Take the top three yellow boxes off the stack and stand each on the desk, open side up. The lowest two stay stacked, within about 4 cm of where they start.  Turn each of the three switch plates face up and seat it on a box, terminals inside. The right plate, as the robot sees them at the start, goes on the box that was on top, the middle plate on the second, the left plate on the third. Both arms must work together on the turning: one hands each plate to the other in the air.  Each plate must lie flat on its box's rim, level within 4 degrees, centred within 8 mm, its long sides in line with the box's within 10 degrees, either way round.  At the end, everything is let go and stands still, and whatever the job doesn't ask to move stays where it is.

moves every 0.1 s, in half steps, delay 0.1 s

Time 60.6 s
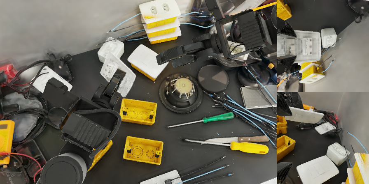C566 R516676350416553495549580534096e613621293 L490672337522559578540422547042e439639209

R501478486472512524500 L539486499516500467490
R502478484472512524500 L541488499516500467490
R501476486472512524500 L539488501518500467490
R501480486472510524500 L539490499515502469490
R501482486475508521500 L535492498513502472490
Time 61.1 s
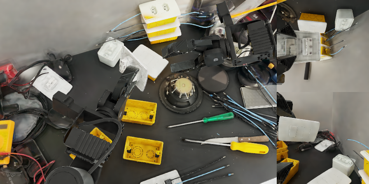C566 R516669346405531494531595507096e614624290 L500666338538535586515406532042e444643203

R500488490482506514500 L525494499511500480490
R502492492487506511500 L520496501508500483490
R499490494487506511500 L518496500507500485490
R499494494488504509500 L516496500507500487490
R499494494490504508500 L515498497505502489490
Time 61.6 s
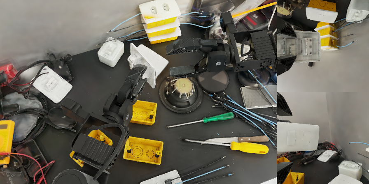C566 R516665343402517495518598492096e615627288 L506663338543520588499403523042e448645202

R501492496492504508500e509498496 L515498499505502489490
R501496494492504506500e511496498 L512498501505500489490e519510496
R501498494491502504500 L515498499505500489490e522510495
R501500494493500505500 L511500498504500493490
R501502496 L504502499
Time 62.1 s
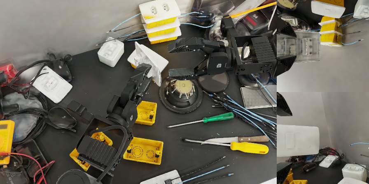C566 R515662342401510497510598483096e616628286 L509662338545512588490402518042e451647201

hold
hold
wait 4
R489500502
R479502503
R460502503
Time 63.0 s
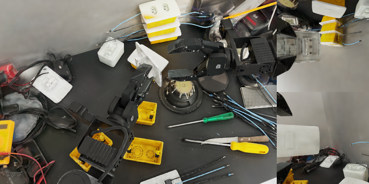C566 R514663342400509497510598483096e615628287 L509662338545511588489402518042e451647201

R448506505498502498500
R448504503
R457502500
R473502502
R485502501
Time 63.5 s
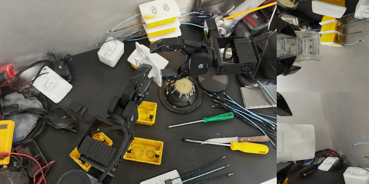C566 R503663343401510498510598482096e609630288 L509662338545511588489402518042e451647201

R496502501500500498472
R500502500500500500472
R500500500500500500476
R500498500500500500488
R500498500500500500488
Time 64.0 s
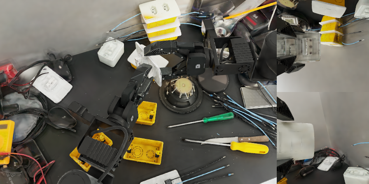C566 R502664343401511498511598482081e608630288 L509662338545511589489402518042e451647201

R500498500500500500488
L500502498500500500514
L500502498500500500514
L500502498500500500512
L500500500500500500505
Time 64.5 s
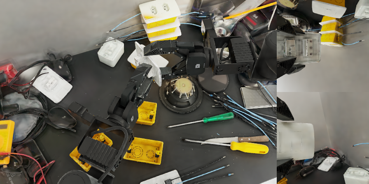C566 R502663343401511498511598482081e608630288 L509662338545511589489402518052e452647201

hold
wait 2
R511502507
R520502513
R531504517507498497490 L493502503497498503500
R535504516511494496490 L487504505494498509500
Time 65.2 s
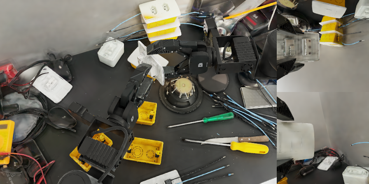C566 R505664344401511497511598483081e608629289 L509662338545512589490402519054e451647201

R525506506519488490490 L471506510490496518505
R513508495526484485490 L460506515486494524505
R504506482532482485490 L452504520486494527507
R504510480532482485490 L450506519483494529505
R503510478532480485490 L448506521483494529506
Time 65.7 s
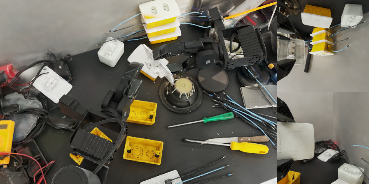C566 R510667343403523489522597505081e610624293 L501666340538531587507405531060e448645204

R502512480533480483490 L450506519485494529500
R502508480533482483490 L450506519485494531506
R502510480532482485490 L453506518483494531505
R505514479532480485490 L452506520483494529507
R503512478533480483490 L452508522483494529505e501492541
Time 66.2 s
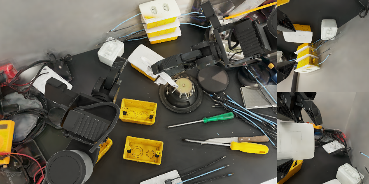C566 R511671338411541483533587536081e615621293 L489670344522554581530417547067e445643212

R502510480533480483490 L452508520483494529506e504492544
R502514480532480485490 L452506520483494529500
R503518478532480485490 L447510519483494531505
R503518476532480485490 L445514516483496529500
R505520479532482485490 L438520511483496529500
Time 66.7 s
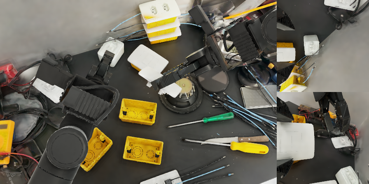C566 R512675333421559483536567565081e618618293 L476675348501570571547437562074e444640222

R504522480530482484490 L431522507483494529500
R501516486519488490490 L454514504490496518500
R501514486519488490490 L454514504490496518500
R505520489526486485490 L441524499484496525500
R501514486519488490490 L452516501488496518500
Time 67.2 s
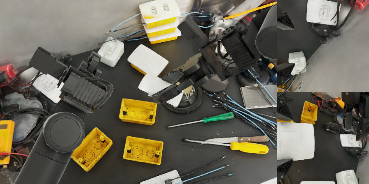C566 R513680330431571488533546582081e620617293 L462681348482577561555456571075e443636228

R501514486521488490490 L454516504490496518500e506494518
R505520489528484486490 L440522503486496524500e507494522
R500514484519486490490 L452516501488496518500
R502514484519488490490 L452514503488496518500
R505518489523488489490 L450520503487498520500
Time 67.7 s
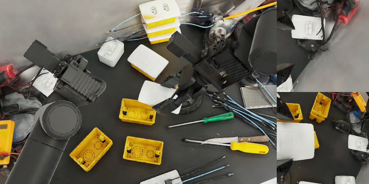C566 R514684327439579495527527592081e620617293 L449686348467579551559475577075e443634233

R502516484519488490490 L452516501490496518500
R503512488516490491490 L461512501490496516500
R502510492514490491490 L469512501491498512500
R502510492512492492490 L471510502493498511500
R499506496512494494490 L475506501496498509500
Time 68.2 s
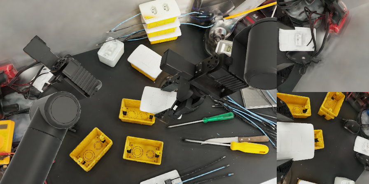C566 R515688324447585503520510598081e620617293 L437690348454578543559491580075e444631238

R499506494509494496490 L483506502496498507500
R499504496507494497490 L485504501496498507500
R498504498507496497490 L489502502497500505500
R498504498507496497490 L489502502497500505500
R501504496507496497490 L487502503497500505500
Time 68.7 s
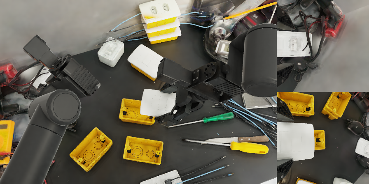C566 R515689323449586506516503599081e620617293 L434692348450576540559497581075e445630240

R499504496507496497490 L487504501497500505500
L491502502
hold
hold
hold
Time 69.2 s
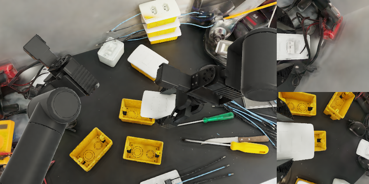C566 R515690323450586507515500599081e619617293 L432693348447576539559500581075e445630241

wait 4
R487502503 L498512502
R472506504 L495526503
R449512507 L491548504500498500489
R437516508 L488560506500498500489
R445512506 L491550502498500500491
R454522506 L489540502498500500494
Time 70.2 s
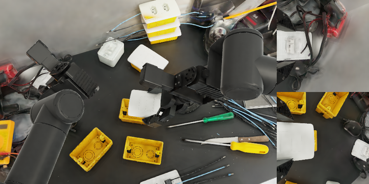C566 R505692324450586508514500599081e610620295 L431702350448576539559499581067e449630243

R455536508 L488536508
R469550501 L491528504
R488558499 L493516503
R502556498 L493504503
R502550492
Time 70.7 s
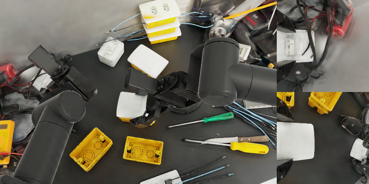C566 R498703326450586508514499599081e602624295 L429709351448576539559500581063e452630246

R501532494
R503520495
R500508498498500500516 L500500500502498500461
R500504498498500500516e495508495 L500500500502498500461
R500502498498500500514e497508493 L502504498500500500469
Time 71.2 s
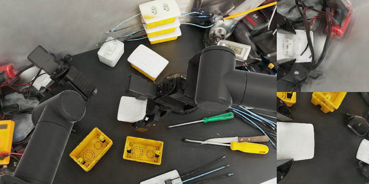C566 R498707326450586508514499599085e601625294 L429708351447575539559499581049e452630246

R501502496498500500506 L500504498498500500483
R501502496 L500504498498500500483
L500502498500500500483
hold
L500502498
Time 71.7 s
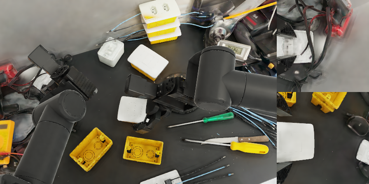C566 R498707326450586507514500599096e601626294 L429708351447576539559499581042e452630246

R504490499 L501498496495500497490
R509478498 L501494496492500492490
R518454500 L503482495488500483490
R526438504 L503468495484498478490
R521444509 L512454494491498484490
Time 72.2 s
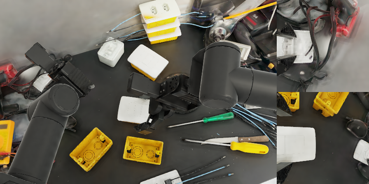C566 R500702324450587506514501599096e604625294 L431708348455583532559501581042e450628247

R513460507 L522448493498500491490
R507480504 L518470492
R503492505 L513472495e481496492
R503498505 L510466494e481494492
R503498505 L509462498
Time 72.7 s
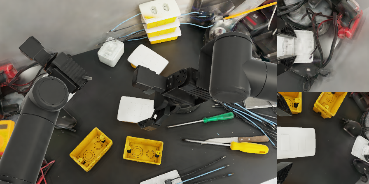C566 R502695324450586507514500599096e607622295 L435700345460587528559500581042e446627245

R503498505 L510468500
L506476499
L502482502
L500484502
L500482502
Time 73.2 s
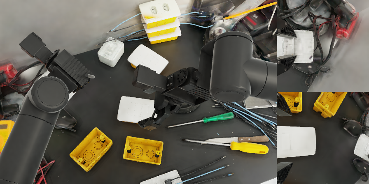C566 R503695325450586507514500599096e607622295 L437695344460587529559500581042e444627244

L500480502
L499480504
L500480502
L499484504
L497488503e491490504
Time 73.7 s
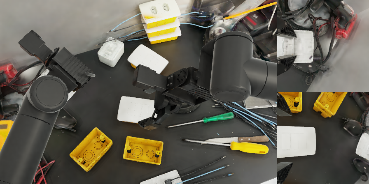C566 R503695325450586507514500599096e607622295 L438693344460587529559500581042e443627243

L497492503e493490505
L494490507
L498490508
L499492506
L499492506
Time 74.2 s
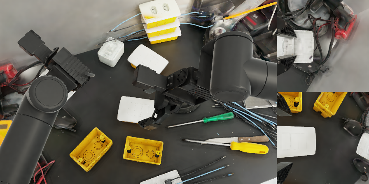C566 R503695325450586507514500599096e607622295 L438692344460587529559500581042e442626243

L499494504
hold
hold
hold
R500496502495504503500 L508496500501500494490
R501494504491506504500 L516492500504500491490
